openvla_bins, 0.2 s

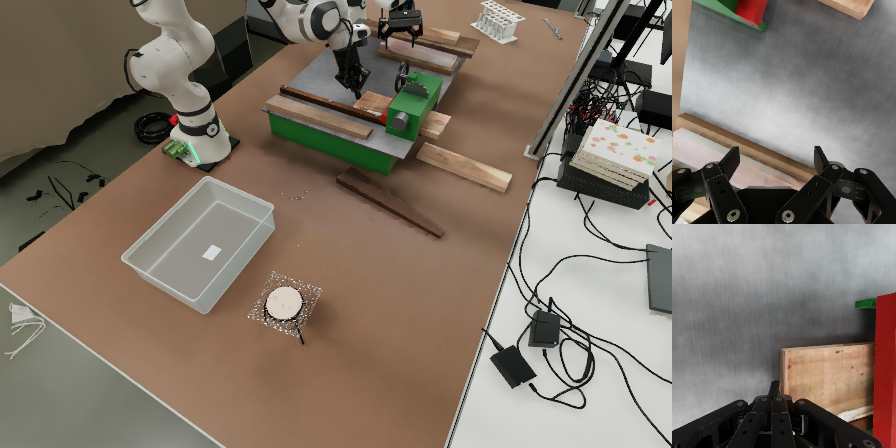R 75 -439 1249, 30 68 67, 82 17 -55, 0. L 224 -624 1291, 12 48 87, -99 -1 15, 87. Camera 868, -1 -60 -80

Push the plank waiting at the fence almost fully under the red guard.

140 133 124 128 128 128 1 136 122 132 124 112 106 255
